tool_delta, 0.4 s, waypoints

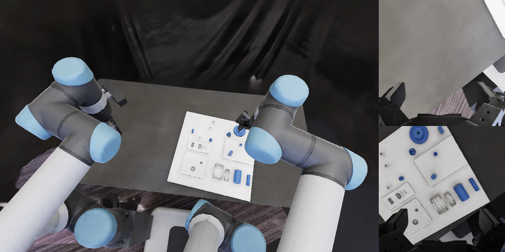R 226 642 269, 0 100 2, 70 1 -72, 85. L -269 655 312, 0 100 -3, 68 -2 -73, 85. Camera 951, 2 90 44, 100 -2 0

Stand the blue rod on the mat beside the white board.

R514492535500500490500
